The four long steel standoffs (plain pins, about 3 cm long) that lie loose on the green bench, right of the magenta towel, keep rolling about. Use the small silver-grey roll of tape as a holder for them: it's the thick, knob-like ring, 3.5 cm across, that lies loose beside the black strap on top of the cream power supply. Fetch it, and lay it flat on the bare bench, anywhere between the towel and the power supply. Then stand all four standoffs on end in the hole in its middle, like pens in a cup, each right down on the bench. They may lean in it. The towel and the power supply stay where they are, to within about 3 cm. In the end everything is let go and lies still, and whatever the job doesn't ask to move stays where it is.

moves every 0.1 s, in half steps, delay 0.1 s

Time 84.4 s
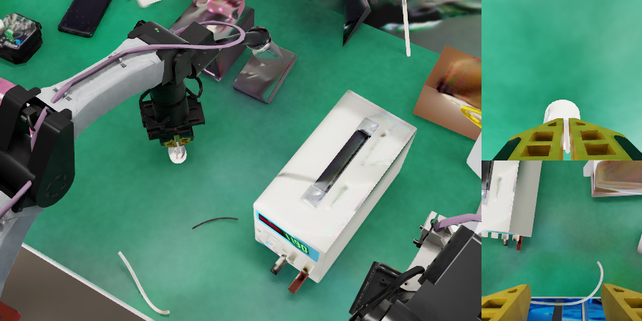C561 R548661294525587543587499451052 L473731384501600495598500522003

L496502499
L497502497
L496500499
L496500499
L496496499
L496494499
L497488500
L497482500
L499476502
L499472502
L502472504
L502474504
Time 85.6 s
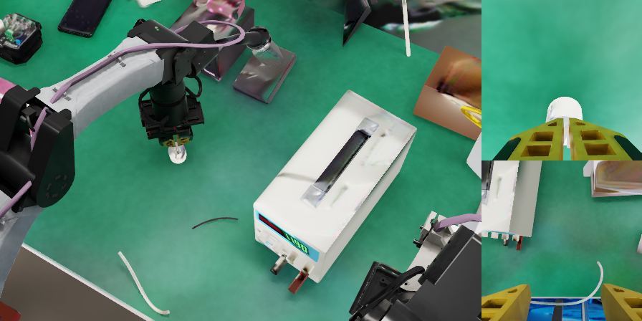C561 R548661294525587543587499451052 L473730384500600495598501522003

L502478504
L502482504
L502484504
L503484505
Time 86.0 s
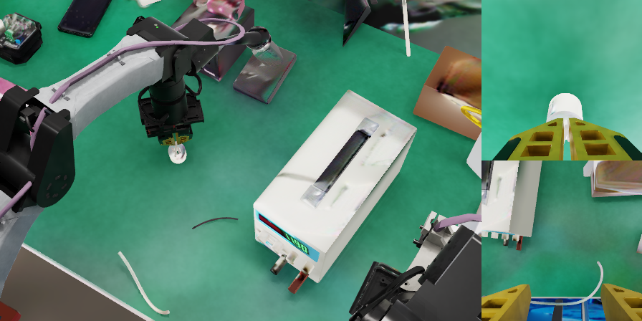C561 R548661294525587543587499451052 L473729384500600494598502522003

L503484505
L503486505
L502492501
hold
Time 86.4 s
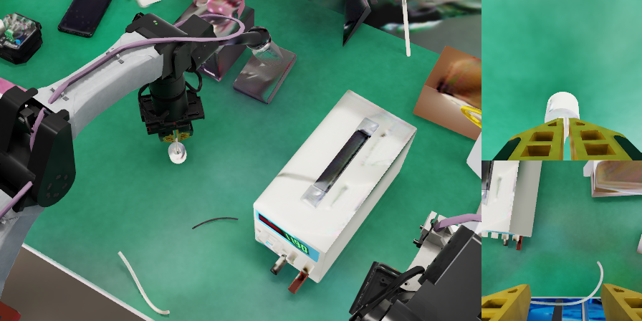C561 R548661294525587543587499451052 L473727385500600495597501522003

hold
hold
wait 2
L496494492496500502498
L490488487493502505498
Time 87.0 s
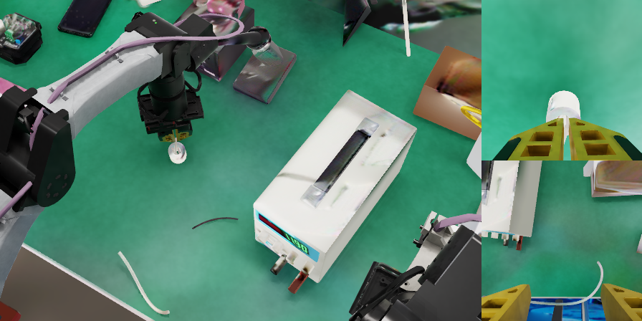C561 R548661294525587543587499451052 L473727384500600494597501522003

L498474506503504503498
L507466529516506500498
L517458551538514498498
L522454563555520497498
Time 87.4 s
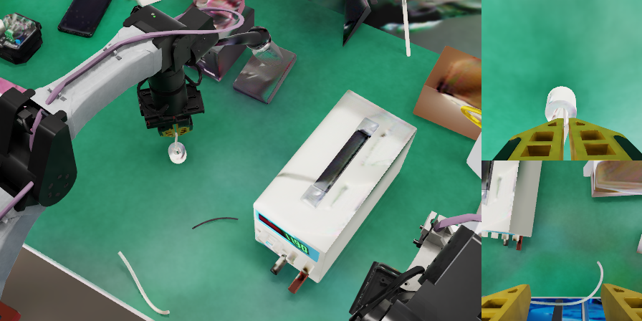C561 R548661294525587543587499451052 L474723387501600499598499521003

L523448553572530498498
L527424549588538495498
L538396535604550488498
L547382534616556483498
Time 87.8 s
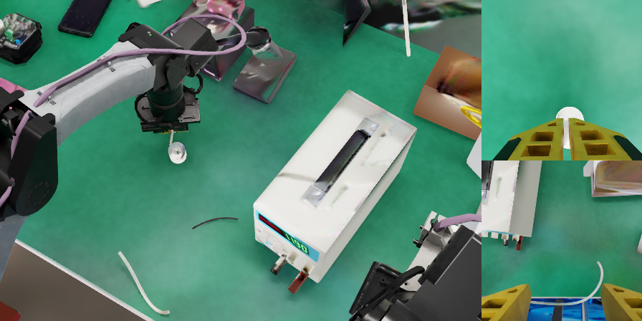C561 R548661294525587543587499451052 L472723387499597524600500504003

L543378520624560474498
L543372510628562466498
L535370493627562458498
L531362482626562449498
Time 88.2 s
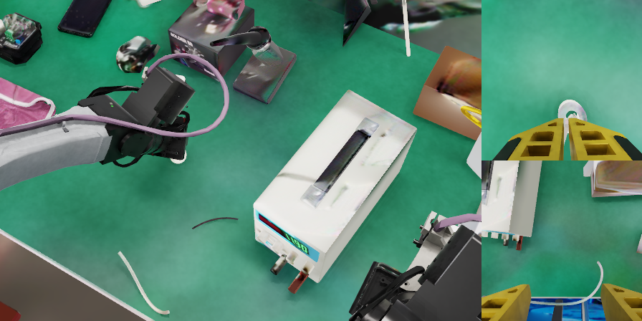C561 R548661294525587543587499451052 L471718381520578560596498472003

L517366467620558444498
L506368453617558439498
L496392452603552443498
L486414454592546447498
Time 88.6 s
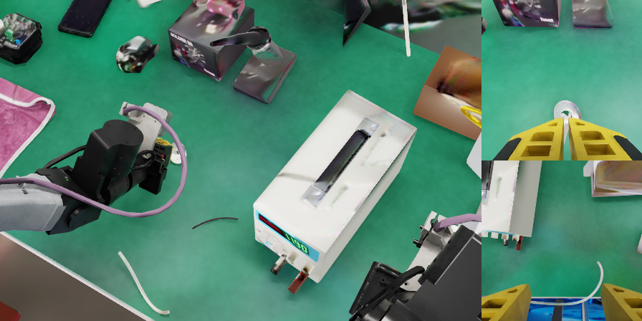C561 R548661294525587543587499451052 L469717374545550574586498449003

L476454467568534460498
L475492474547524472498
L487502478530516483498
L506478492526512485498
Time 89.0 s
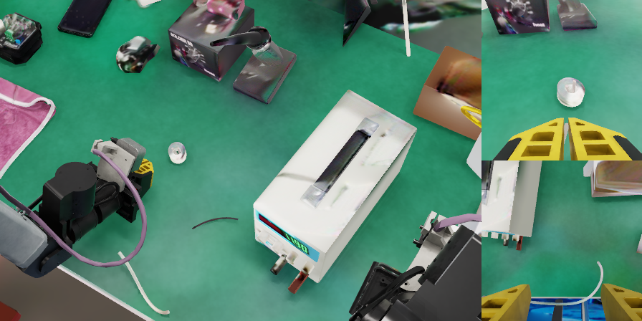C561 R548661294525587543587499451052 L462728368555539574581499441003

L516444503528510482498
L510444503524506484498
L507450501519504487498
L506456500516504490498
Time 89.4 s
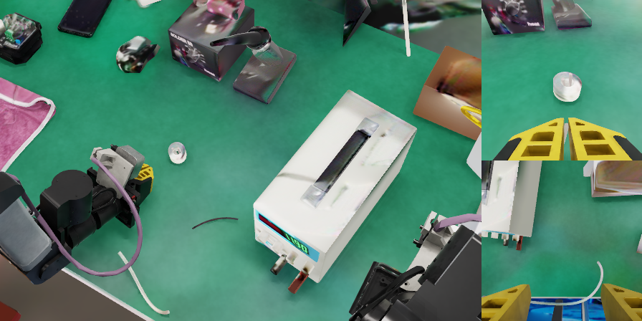C561 R548661294525587543587499451052 L463726369558533574579499439003

L504460498515504492498
L504460498515504492498
L504462498513502490498
L504464501513502490498
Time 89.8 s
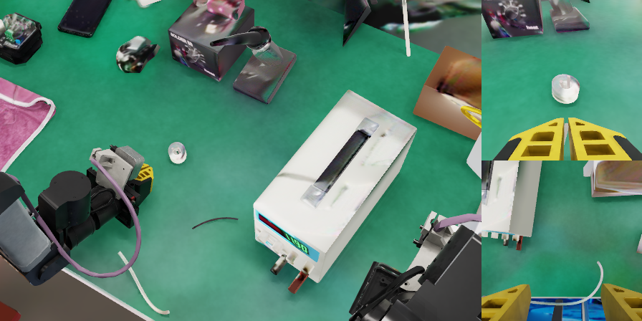C561 R548661294525587543587499451052 L463725368559531574578500438003

L505468504511500491498
L503478503507500495499
L502490501
hold
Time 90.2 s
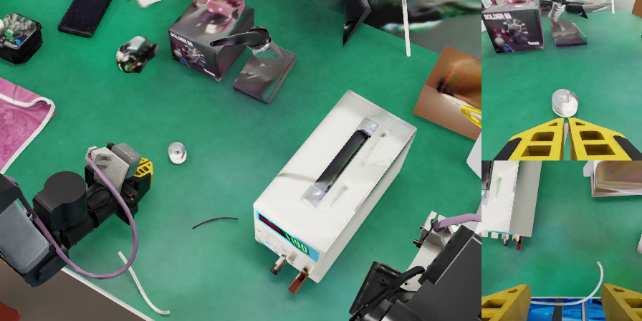C561 R548661294525587543587499451052 L464720369561524576578500437003

L500506500
L498508499
L498508499
L498508499
L498508499
L498508499
L498508499
L498508499
L500508500
L500506500
L500506500
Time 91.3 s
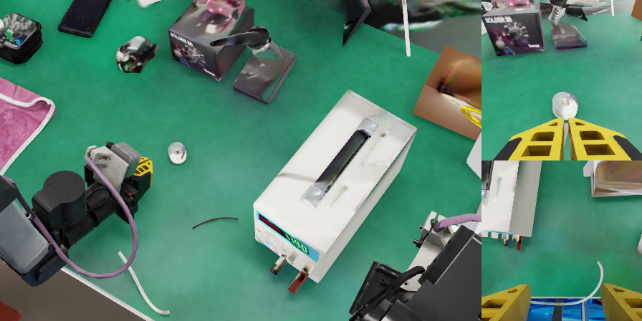C561 R548661294525587543587499451052 L464720369561525576578500437003

L501504498
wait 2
L505502504503502503499
L506504508505502504499
L518504523512504513499
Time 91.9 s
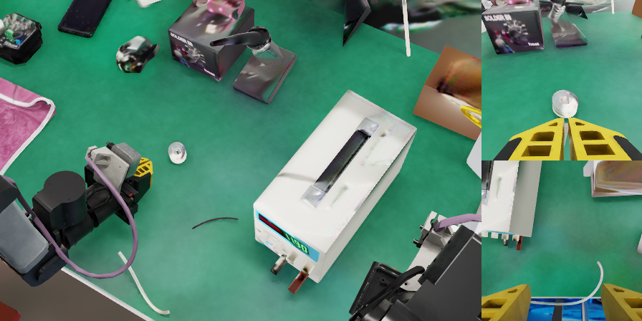C561 R548661294525587543587499451052 L464722369560527575578501437003

L529498537520506517499
L540494552530508523499
L540500555534510528499
L537504552535510530499
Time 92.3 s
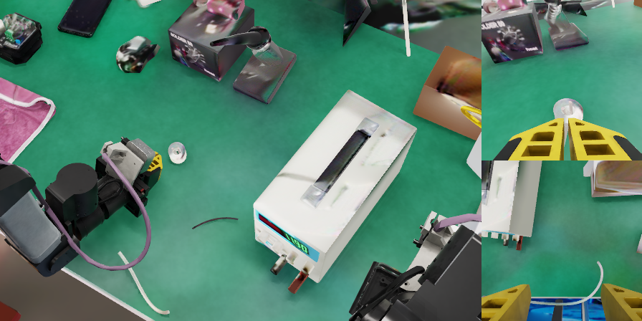C561 R548661294525587543587499451052 L469723375561525575574516435003

L535500548534510528499
L526492538529508522499
L520488530524506515499
L509490518515504507499
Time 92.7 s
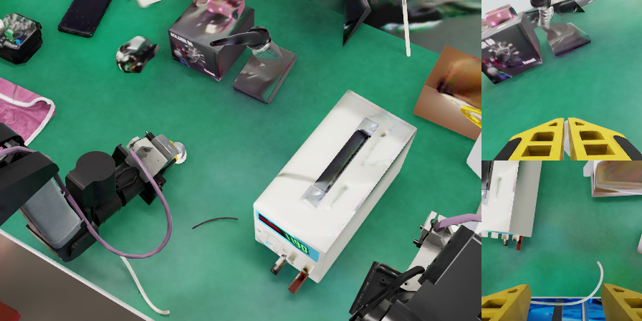C561 R548661294525587543587499451052 L473724381561523576568534435003

L504492514510502503499
L502490510507500501499
L502488510505500497499
L502488510
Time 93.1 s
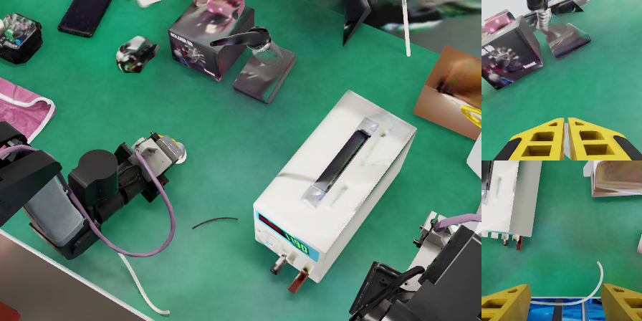C561 R548661294525587543587499451052 L473725381561523576566537435003

L502488510
L502488510
L502490507
L500492503495498490499
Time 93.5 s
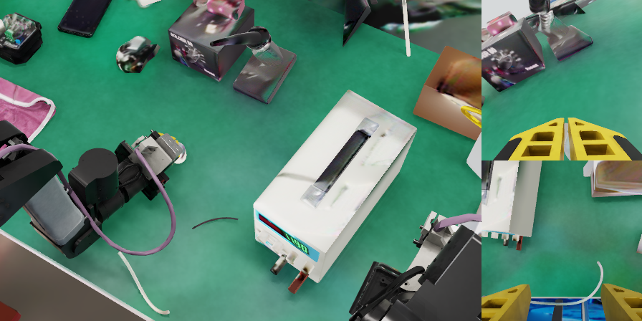C561 R548661294525587543587499451052 L473724382561521576567537436003

L501496498486496483499
L501498498467490462499
L501498498452486442499
L501498498446484434499
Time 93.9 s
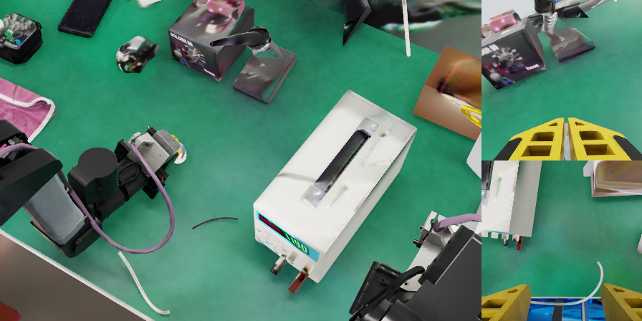C561 R548661294525587543587499451052 L473724382561521577573522436003

L501498498446484434499
L500498500459488450499
L500500500471492466499
L500502500483494480499
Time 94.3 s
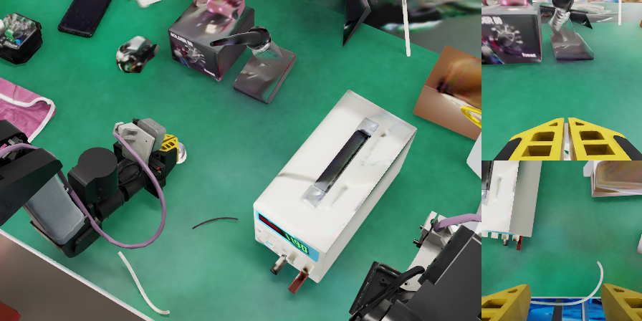C561 R548661294525587543587499451052 L473724382561521576579489440003

L501506498489496488499
L503512500492498494499
L503516500494498498499
L503518500494500500499
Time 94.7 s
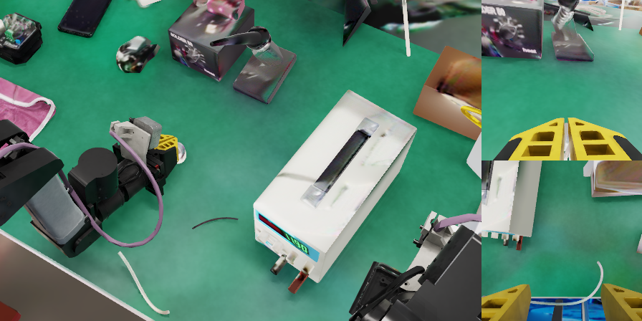C561 R548661294525587543587499451052 L474725382561522576579484441003

L501514498
L501512498
L501510498497500500499
L501506498
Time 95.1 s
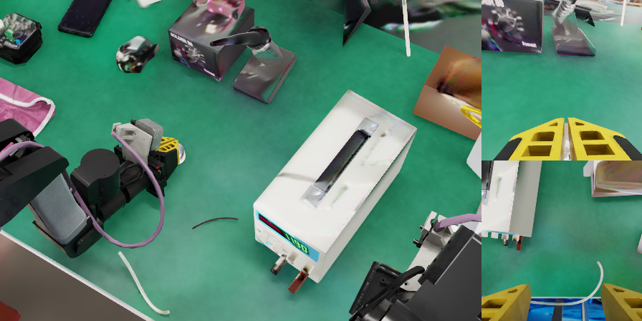C561 R548661294525587543587499451052 L474727382561523576579484441003

L501504498
L501504498
L501504498
L501504498
L501504498
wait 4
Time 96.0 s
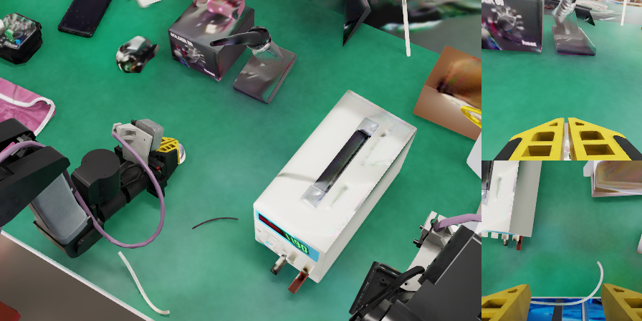C561 R548661294525587543587499451052 L474727382561523576579484441002

hold
L500502500499500502514
L501502498499500502512
L501500498499500502508
L500498497
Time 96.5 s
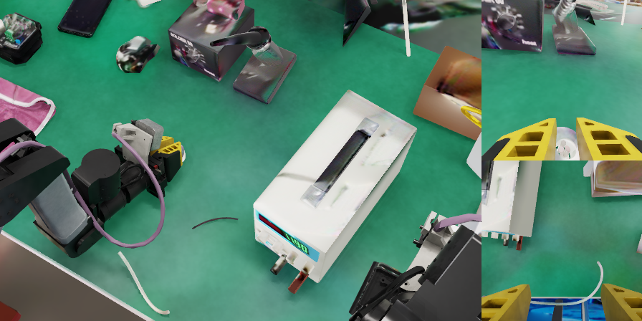C561 R548661294525587543587499451052 L474727382561524576579484442014

L498496499
L500494500
L498490499498502509500
L498488499496504515500
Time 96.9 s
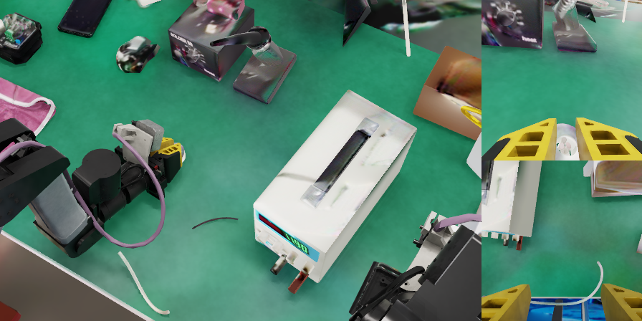C561 R548661294525587543587499451052 L473729382560526575580484442014

L498480496492506525540
L498474496493510533540
L497480495492510538527
L495492490489510541508
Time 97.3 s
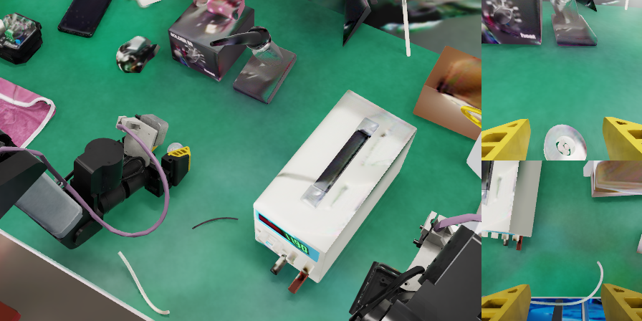C561 R548661294525587543587499451052 L474724382559535573580490440056

L492506488489508535500
L490510487490506531500
L491506489493504520500
L494498495500502513500
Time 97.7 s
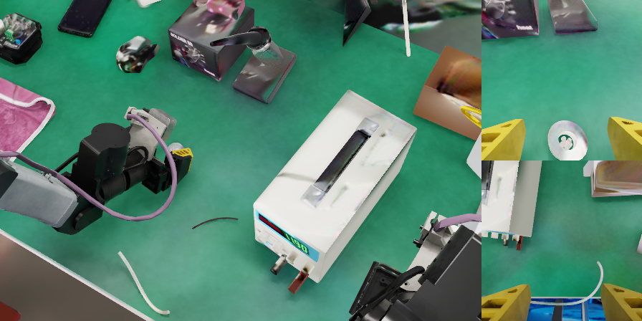C561 R548661294525587543587499451052 L473727381555548568579497438060

L497486500503502505500
L500478503506502502500
L502476504507502501500
L503476505508502499500
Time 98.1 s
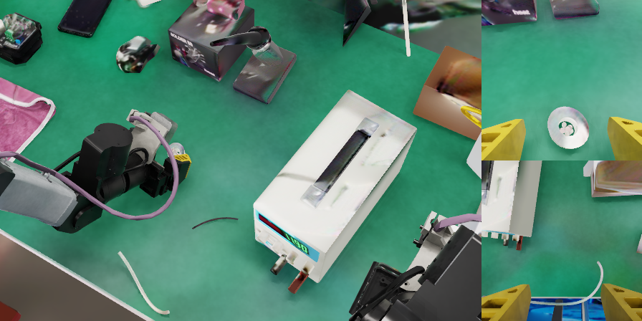C561 R548661294525587543587499451052 L472727380554551567578498438060

L502482504506500500500
L500490503
L500496503
hold
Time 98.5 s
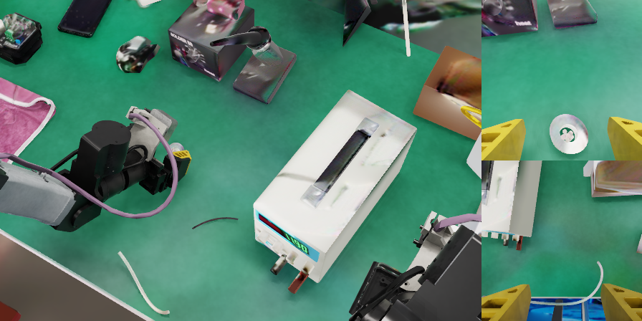C561 R548661294525587543587499451052 L473725381555549568578500437060

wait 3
L497500495
L493498489
L482494475
L471492460
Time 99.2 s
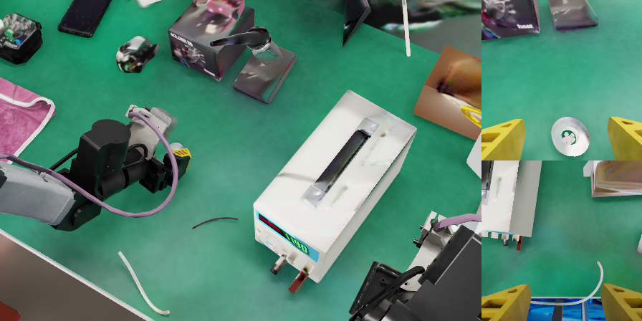C561 R548661294525587543587499451052 L472723381555548569578500438060

L458496441
L452496433
L450498432
L450498435
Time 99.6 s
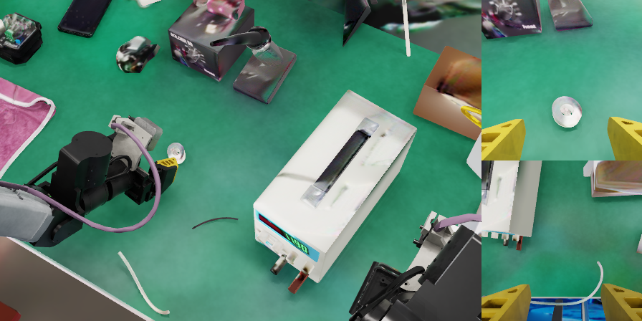C561 R548661294525587543587499451052 L466719372555546569578500437060

L458504444
L465512452495500503500
L476522467493500505500
L481528476490500505500
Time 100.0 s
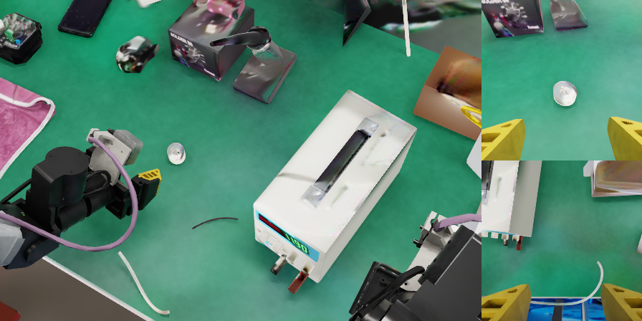C561 R548661294525587543587499451052 L461716366556545570578501437060

L487526484492500504500
L489524485493500505500
L490522487495500503500
L492520488495500503500
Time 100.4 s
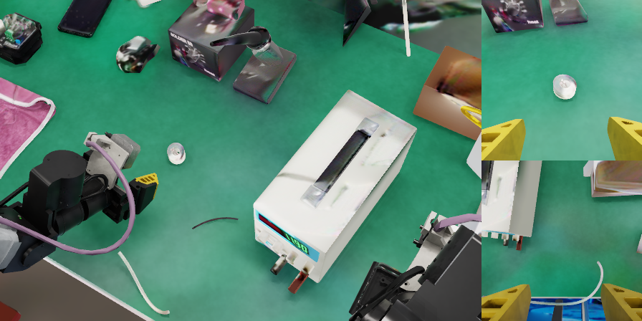C561 R548661294525587543587499451052 L461717365555546569578501437060

L492518488
L492516491
L497510495
L500504497
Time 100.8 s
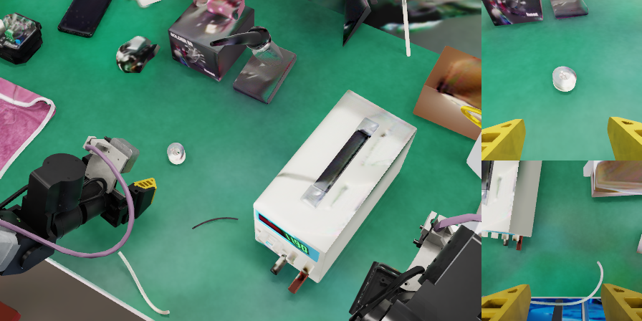C561 R548661294525587543587499451052 L459719364555548569578501437060

hold
hold
hold
hold
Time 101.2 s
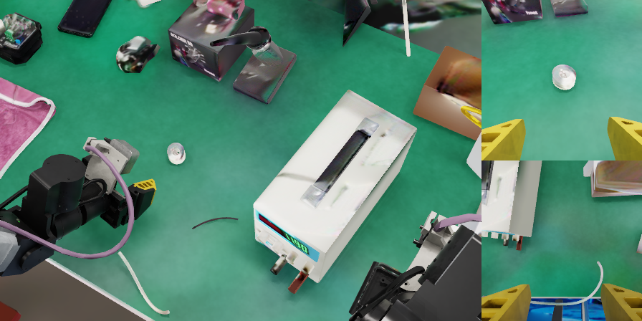C561 R548661294525587543587499451052 L460719364555548568578501437060

hold
hold
hold
hold
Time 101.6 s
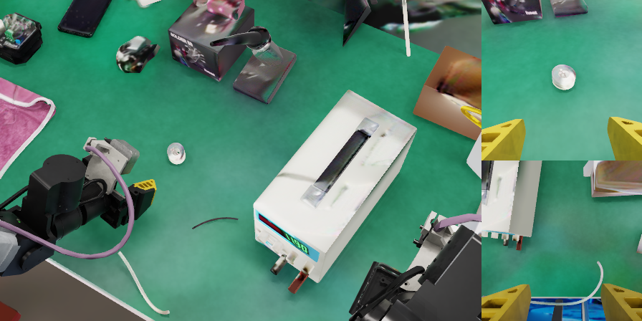C561 R548661294525587543587499451052 L460719364555548568578501437060

hold
hold
hold
hold
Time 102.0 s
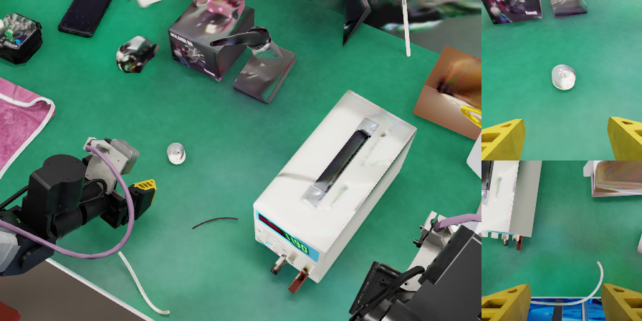C561 R548661294525587543587499451052 L460719364555548568578501437060

done
